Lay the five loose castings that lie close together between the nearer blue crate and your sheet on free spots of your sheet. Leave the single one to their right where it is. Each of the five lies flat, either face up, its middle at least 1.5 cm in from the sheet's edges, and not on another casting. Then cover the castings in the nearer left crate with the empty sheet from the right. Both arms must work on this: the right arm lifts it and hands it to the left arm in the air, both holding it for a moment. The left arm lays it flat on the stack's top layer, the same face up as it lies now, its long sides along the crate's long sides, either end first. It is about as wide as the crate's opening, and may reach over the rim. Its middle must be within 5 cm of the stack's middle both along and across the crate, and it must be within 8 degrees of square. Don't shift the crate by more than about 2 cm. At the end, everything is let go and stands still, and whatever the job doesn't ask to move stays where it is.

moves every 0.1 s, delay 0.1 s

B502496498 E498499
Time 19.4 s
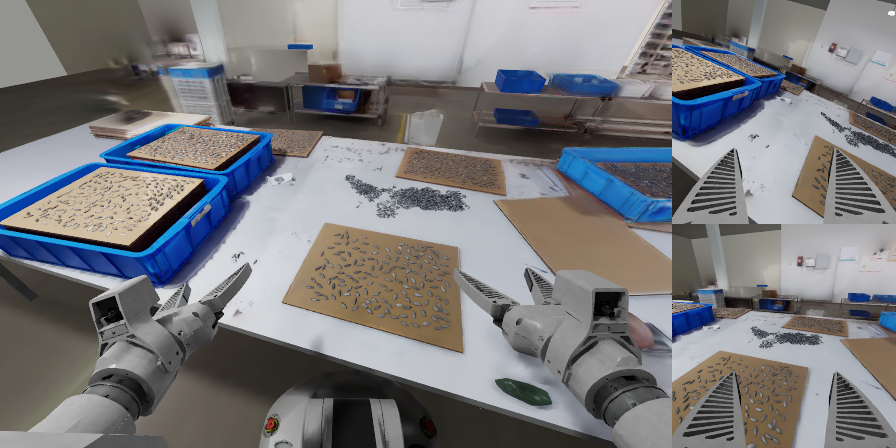C539 R567601332499534594600501500119e545561170 L439604334497535594594469514119e452562171 E500539

B504491496
B506487495
B508483494
B509481493
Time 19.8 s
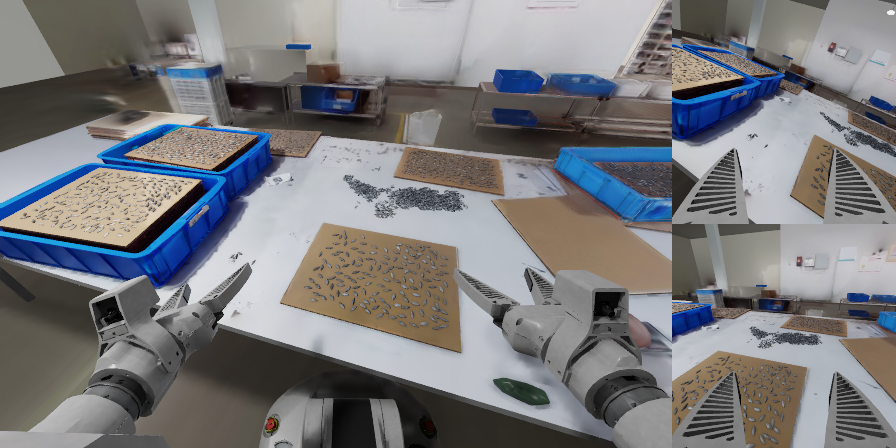C540 R570604329500534594600501500119e548564168 L442606331497535594594469514119e455565169 E500539

B510480493
B510480493
B510480493
B510480493
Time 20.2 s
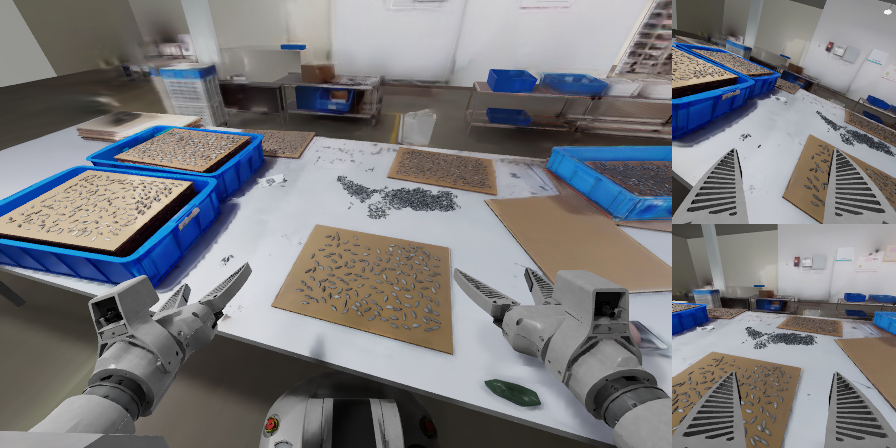C539 R572602334500534594600501499119e550562172 L445604336498535594594469514119e457563173 E500539

B510480493
B510480493
B510480494
B510480494
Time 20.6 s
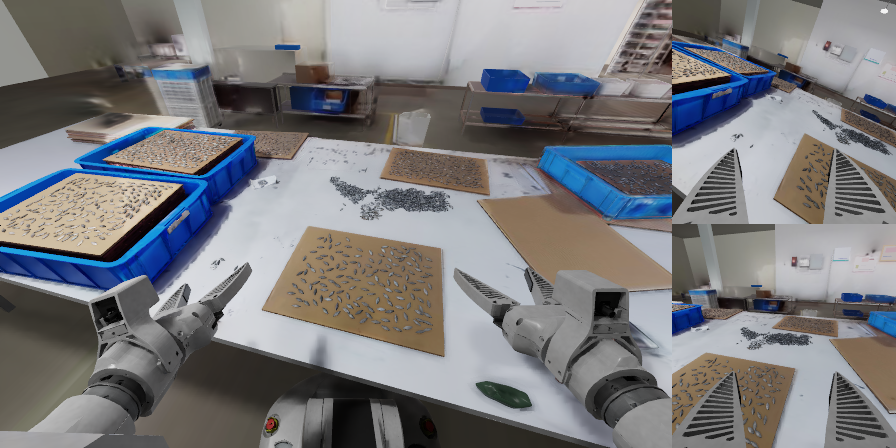C539 R571601333500534594600501500119e549562171 L443604336497535594594469514119e455562172 E500539

B510480494
B511480493
B511480493
B511480493
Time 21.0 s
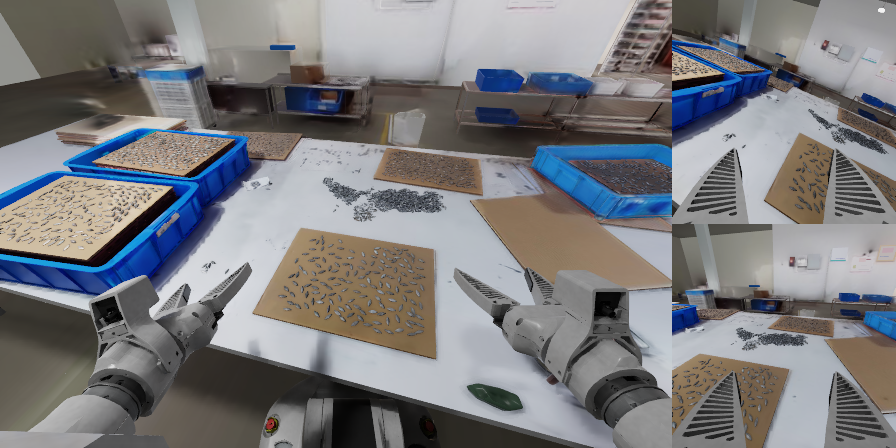C539 R571600333500534594600501500119e549561171 L444603335497535594594469514119e456561172 E500539

B510480493
B510480493
B510480493
B510480493
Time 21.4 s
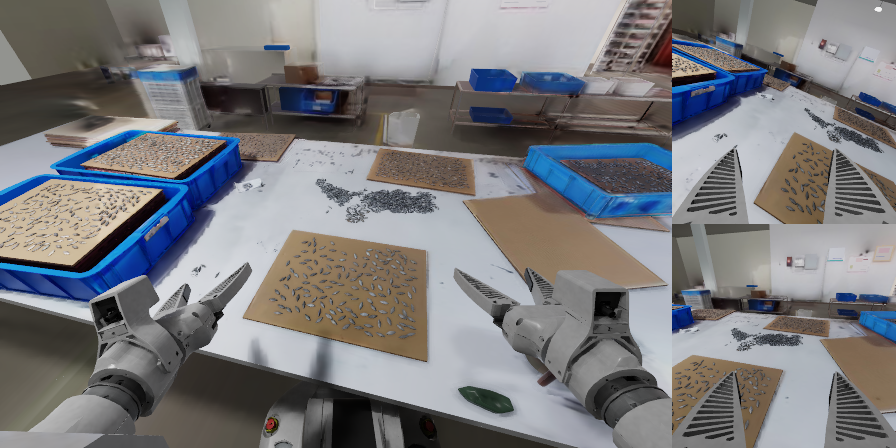C539 R572600333500534594600501499119e550561172 L445603336498535594594469514119e456561173 E500539

B510480493
B510480494
B511480494
B511480493
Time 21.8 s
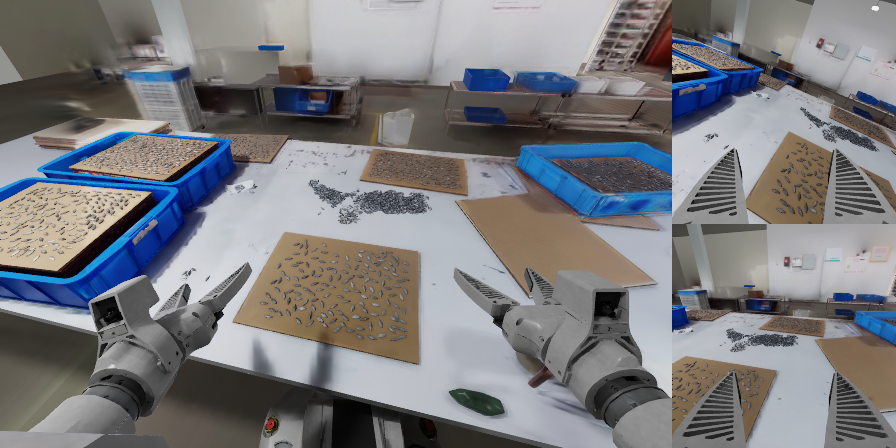C538 R577602336500534594600501500119e555563174 L450605338497535594594469514119e462563175 E500539

B511480493
B510480493
B510481493
B510481493
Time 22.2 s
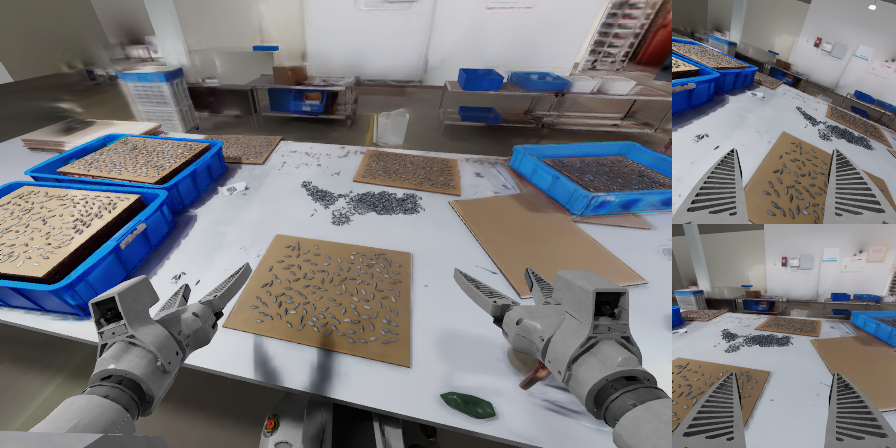C539 R573600336498534594600501502119e555560173 L446602335495535594594469516119e462561172 E500539

B510481493
B509485495
B507489497
B505493499
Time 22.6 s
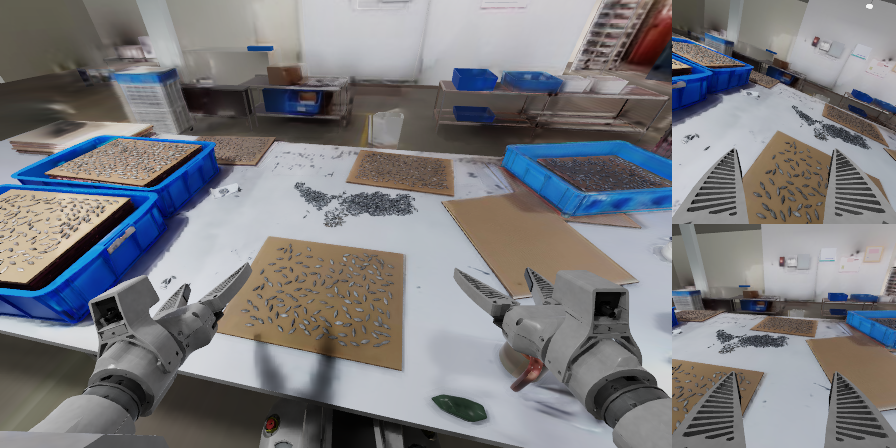C539 R571600332500534594600501499119e548561170 L443603335498535594594469514119e455561172 E500539

B503496500
hold
hold
hold
L490507503499500501460
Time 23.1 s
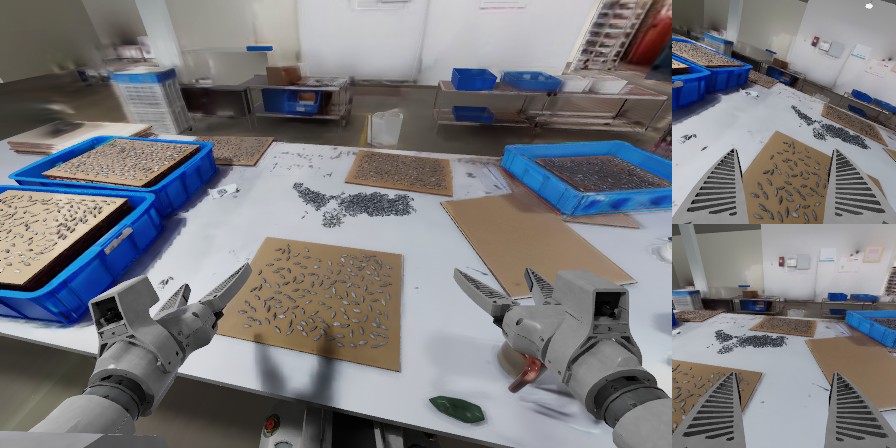C539 R572601333499534594600501500119e551561171 L445604334497535594594469514119e457563172 E500539

L481513506497501503460
L476516509497501504460e471523512
L475514512497502504460e462520512
L473517511496502504460
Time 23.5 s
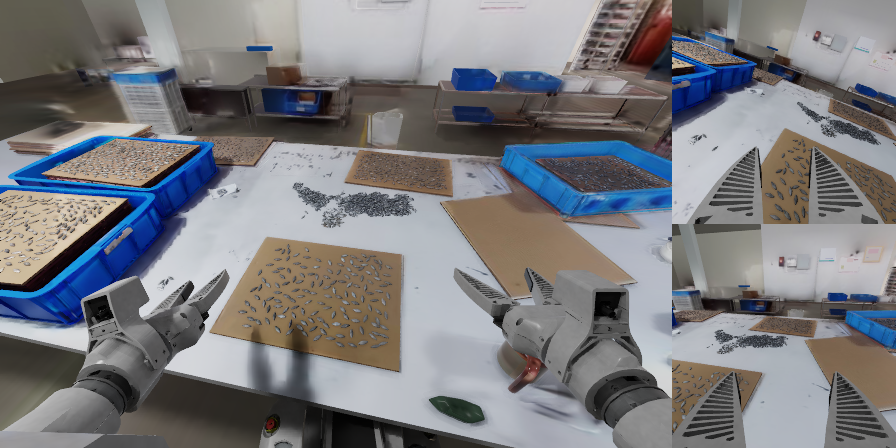C539 R572601333499534594600501500119e551561171 L436609336496538592595474515055e452568175 E500539

L474517512497502504476
L473517511497501504491e470514515
L473517511497501504500e468511515
L472517510496502505500
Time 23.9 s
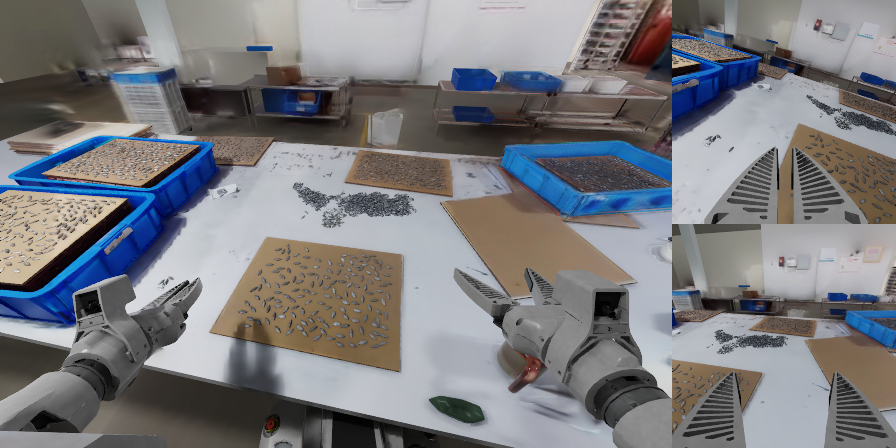C539 R572601333499534594600501500119e551561171 L425616340495542591597480514018e440574180 E500539

L472517511496502505500
L473517511497502504500
L472517511497501504500
L471517510496501505500
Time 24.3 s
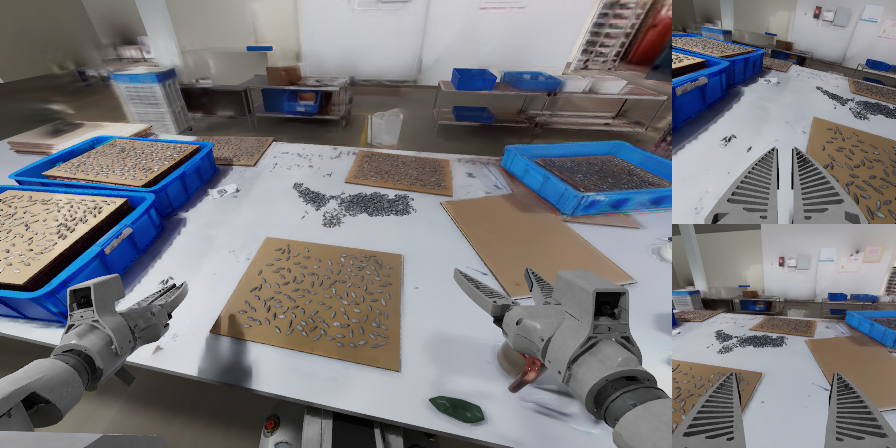C539 R572601333499534594600501500119e551561171 L414623343495546588598487513018e430578186 E500539

L470517510496501505500
L469517510496501505500
L469517510496501505500
L469517510496501505500
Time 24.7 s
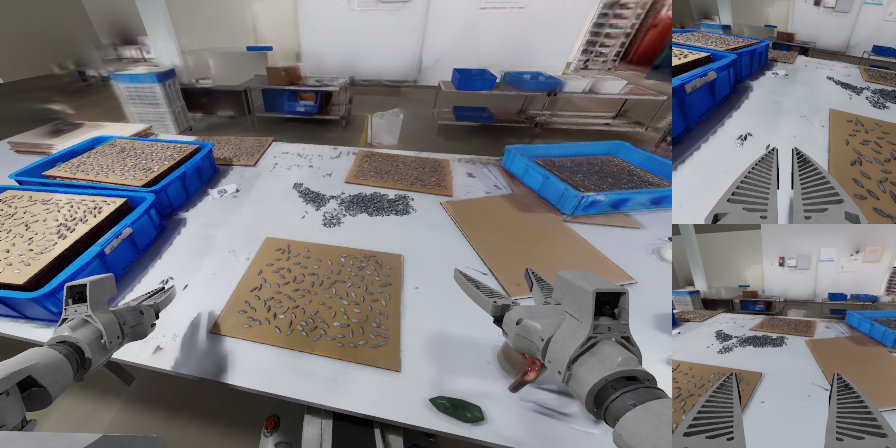C539 R572601333499534594600501500119e551561171 L403631347493551586599493512018e422580192 E500539

L468517510497501505500
L469518510497501504500
L470517511498501504500
L480509508499500503500
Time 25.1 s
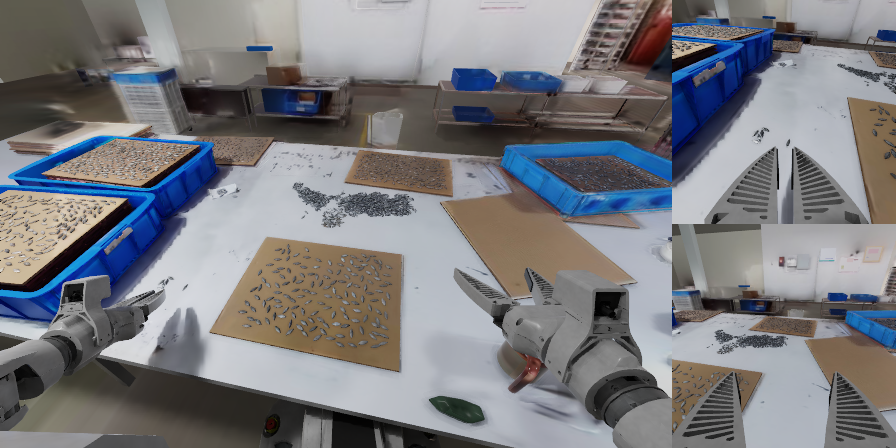C539 R572601333499534594600501500119e551561171 L391639350492554584599498511018e415580198 E500539

L485509508
L485512508
L485512507
L490507506
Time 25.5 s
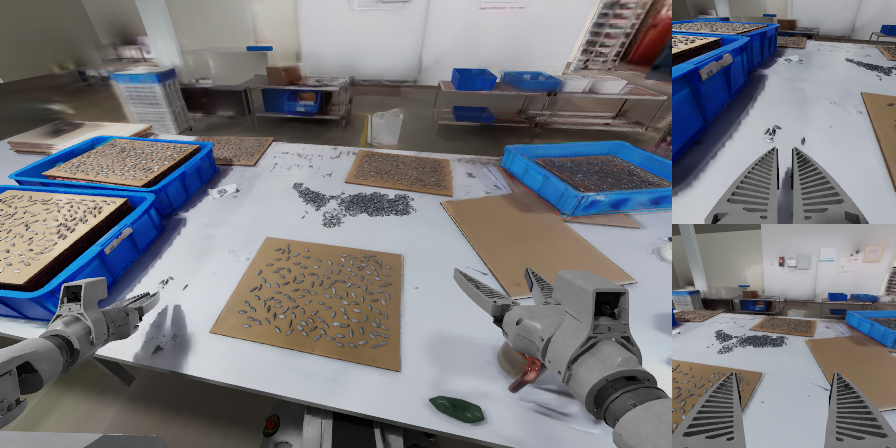C539 R572601333499534594600501500119e551561171 L385644352491555583599500511018e412581202 E500539

L491506505
L492506505
L492506505
L493504504
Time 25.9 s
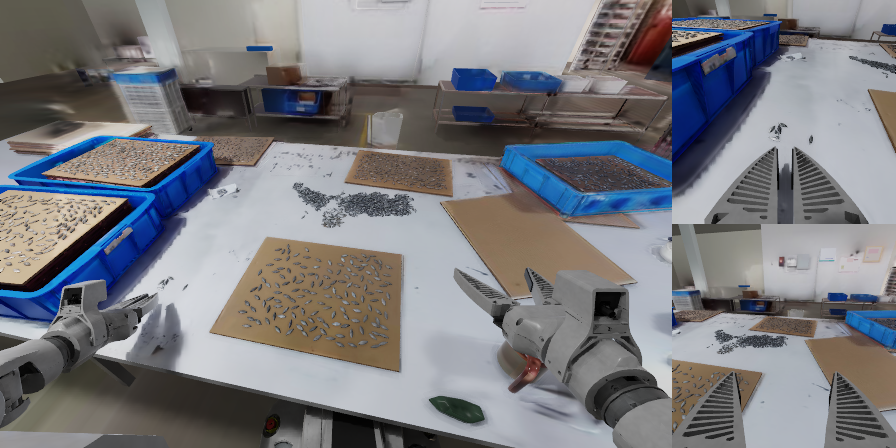C539 R572601333499534594600501500119e551561171 L382647354491555583599500511018e411581204 E500539

L494503503
L495503503
L495502504
L495502504
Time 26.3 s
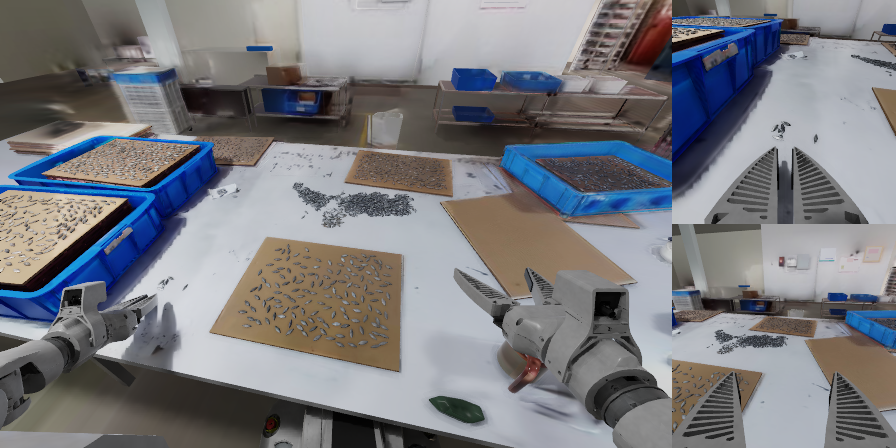C539 R572601333499534594600501500119e551561171 L381649354491555583599500511018e410582206 E500539

L496502503
L497501502
L498500502
L498499502
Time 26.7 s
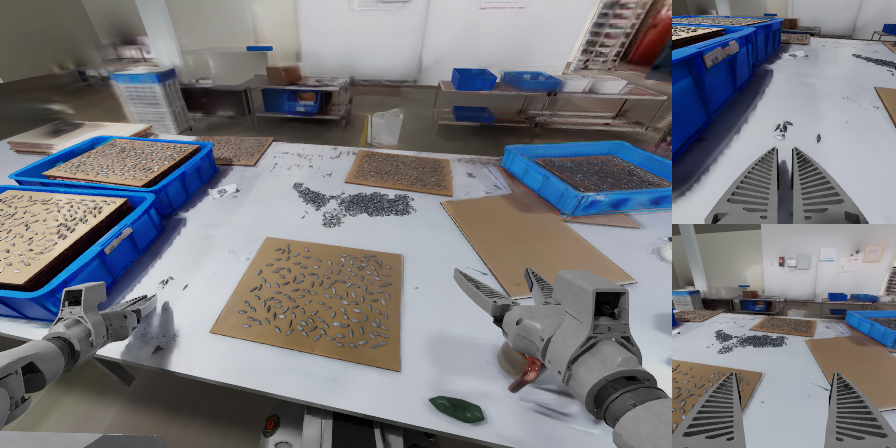C539 R572601333499534594600501500119e551561171 L380650355491555583599500511018e410582207 E500539

L498499502
L498499501
L498499501
L498499501
L498499501
L498499501
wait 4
L499501508
L498502513500499501500
L498503514
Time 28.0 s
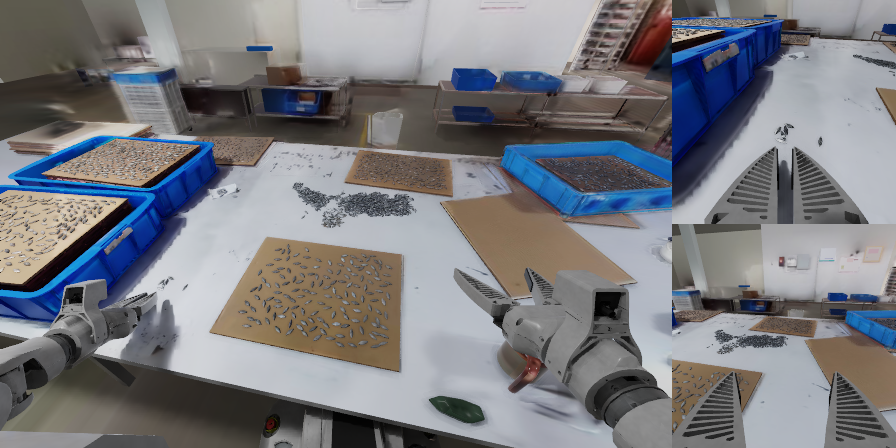C539 R572601333499534594600501500119e551561171 L379650357491554584599501511018e409583208 E500539

L498502512499498500500
L498502507
L499502506
L499504505
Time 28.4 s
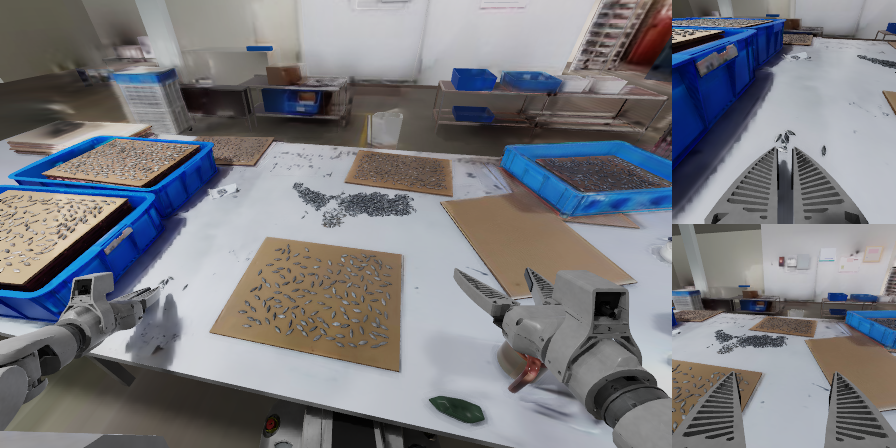C539 R572601333499534594600501500119e551561171 L379650361489554583599501512018e409584212 E500539

L499504505
L499503505500499500500
L499503505
L499503505
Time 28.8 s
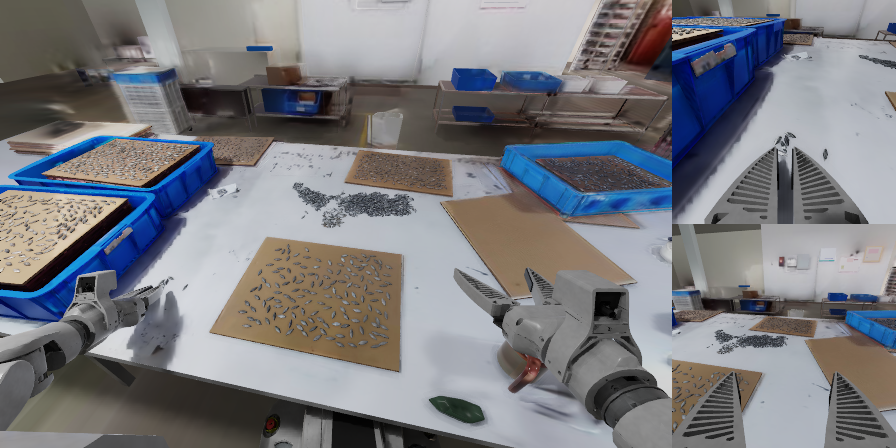C539 R572601333499534594600501500119e551561171 L379651363489554583599501513018e408585214 E500539

L499502504500499500500
L499501502
hold
hold
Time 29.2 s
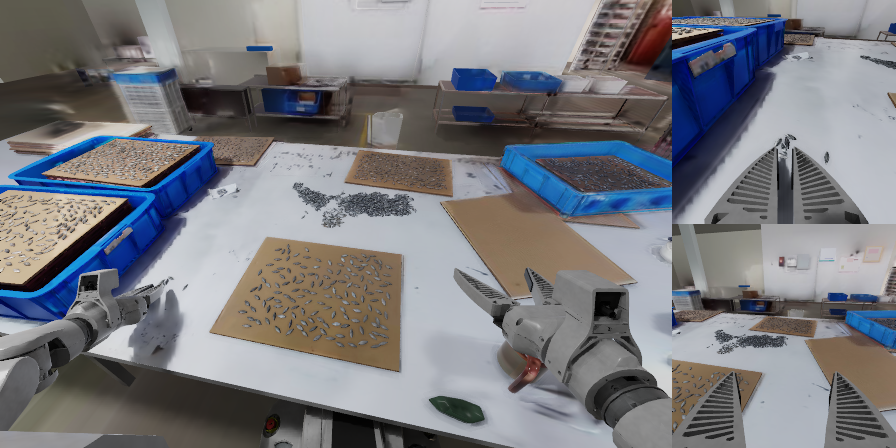C539 R572601333499534594600501500119e551561171 L378651364489554583599501513018e408585215 E500539

hold
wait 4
L499502507500499500491
L499504512500499500491
L499502510
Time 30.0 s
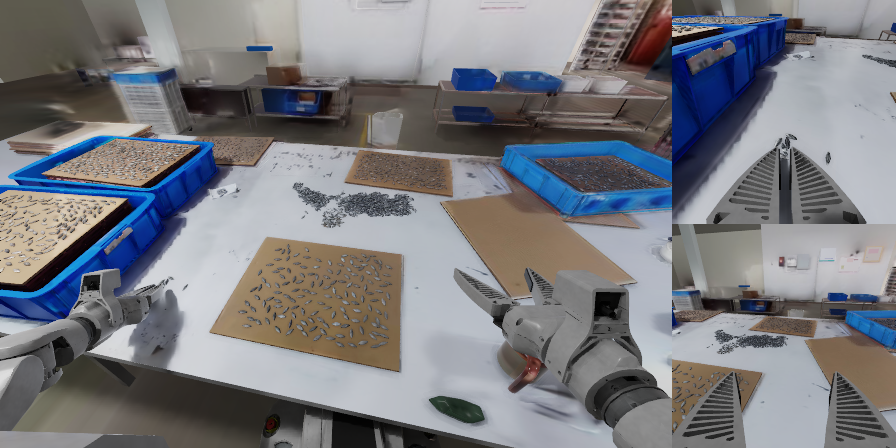C539 R572601333499534594600501500119e551561171 L378652366488555583599501514010e409586216 E500539

L498501508
L498501508
L499500507
L499501506
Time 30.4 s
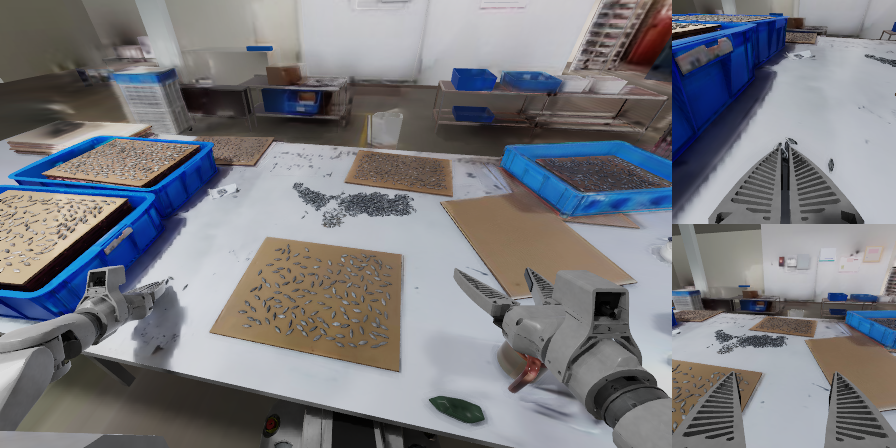C539 R572601333499534594600501500119e551561171 L378653369488555583599501514007e408587220 E500539

L499503505
L499502503
L499501502
L499501502
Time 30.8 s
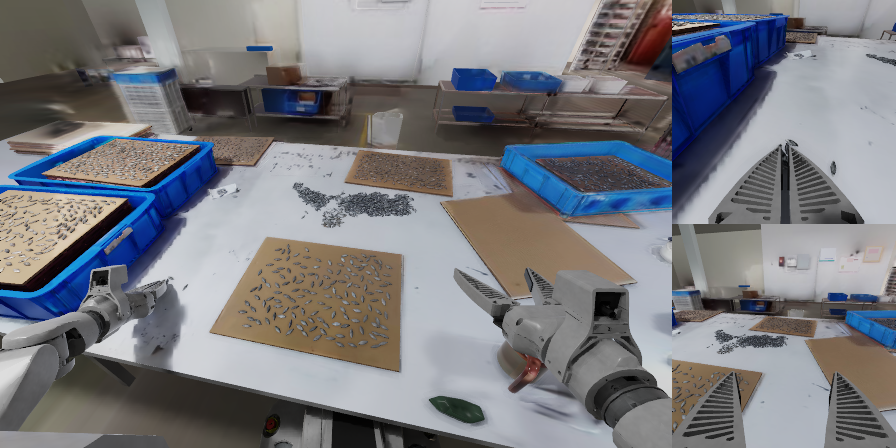C539 R572601333499534594600501500119e551561171 L378654370487554583599501515007e408587221 E500539

L498501502
L497501501
L498501501
L498502501
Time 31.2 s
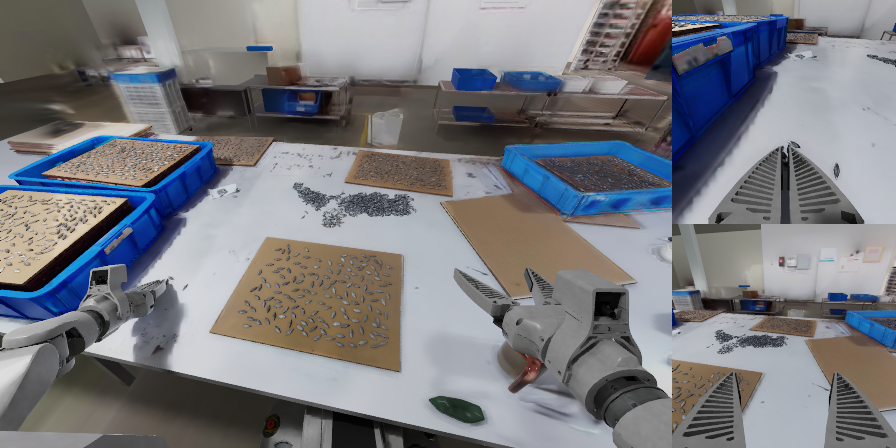C539 R572601333499534594600501500119e551561171 L377654371487554583599501515007e408587222 E500539

L499502500
L500503500
L500503499
L501503499
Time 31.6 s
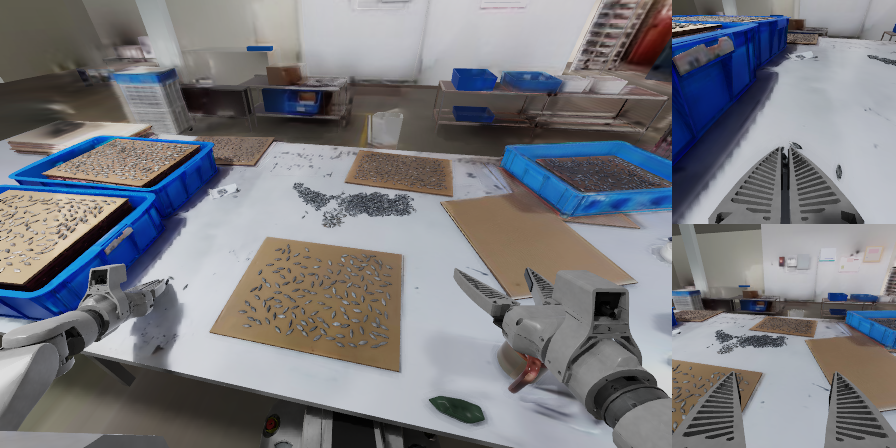C539 R572601333499534594600501500119e551561171 L376654371487554583599501515007e408587222 E500539

L501503499
L501503499
L501503499
L501503499
L501503499
L501503499
L501503499
L501503499
L501503499
L501503499
L501503499
L501503499499500500495
L501503499499500500495
L501503499
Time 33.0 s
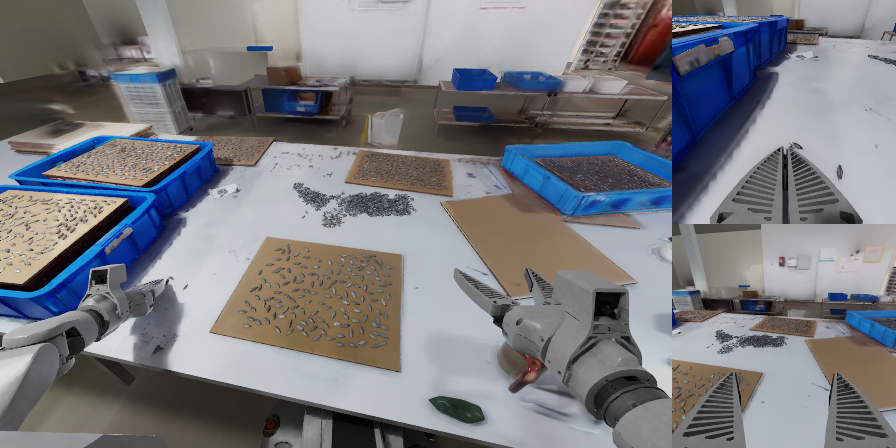C539 R572601333499534594600501500119e551561171 L376654371487554583599501515003e408587222 E500539

L501503499
L501503499
L501503499499500500508
L501503499
L501503499
L501503498
L501503498
L501502499
L501502499
L501503498
L501503498
L501502499
L501502499
L501503499
L501503498
L501498499
L501494499
L510489499
L520485500500499500500
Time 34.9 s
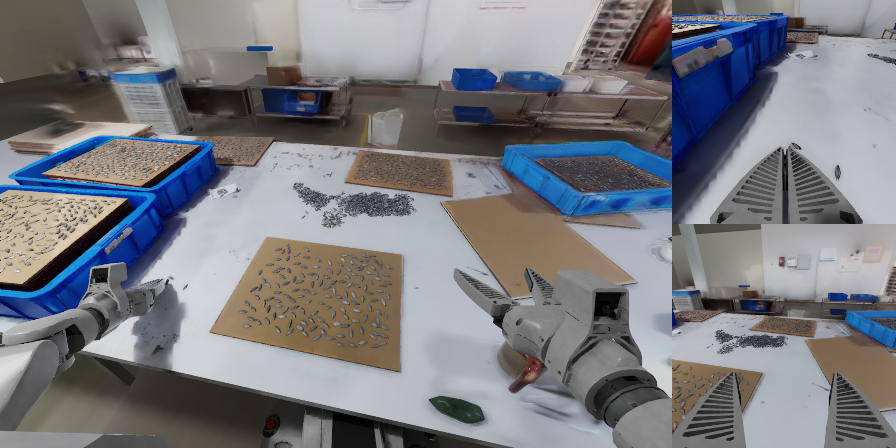C539 R572601333499534594600501500119e551561171 L377653371487555583599502515003e408588222 E500539

L531489501500498499500
L537494501500498498500
L539496501500497498500
L539497501500497499500
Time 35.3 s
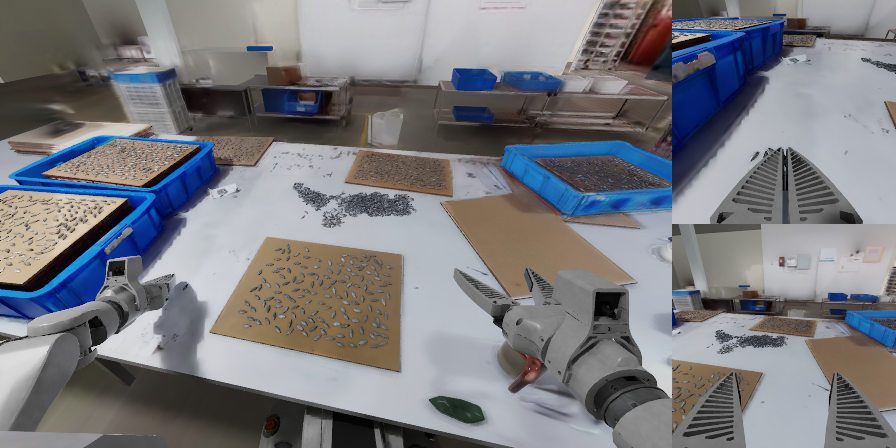C539 R572601333499534594600501500119e551561171 L388649372484555582598502518003e413590221 E500539

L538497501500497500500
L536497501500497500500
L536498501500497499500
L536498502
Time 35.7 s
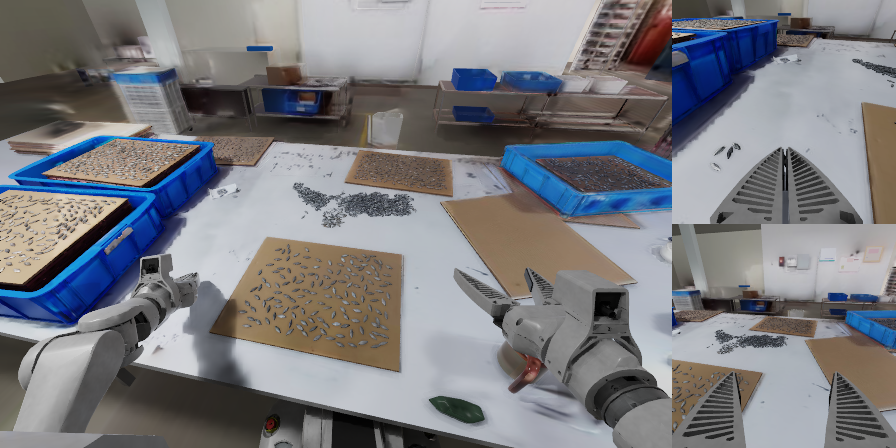C539 R572601333499534594600501500119e551561171 L404649372481555581598502522002e421595221 E500539

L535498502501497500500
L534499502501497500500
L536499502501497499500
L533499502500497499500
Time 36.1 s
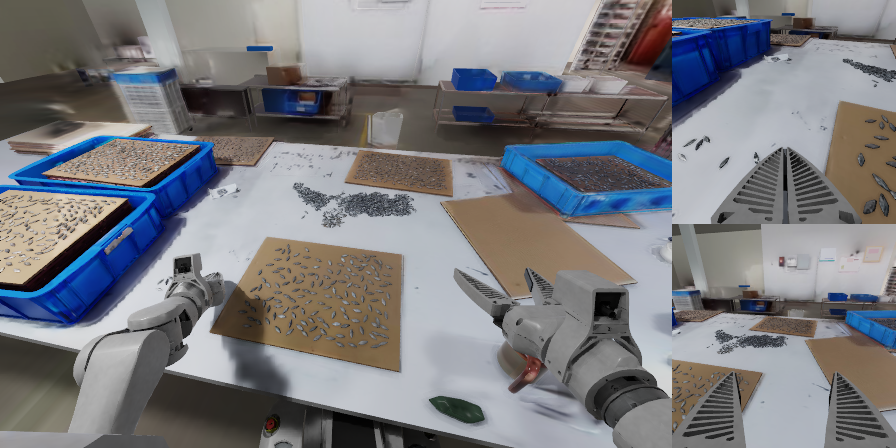C539 R572601333499534594600501500119e551561171 L419649372478555581597502525001e430598222 E500539

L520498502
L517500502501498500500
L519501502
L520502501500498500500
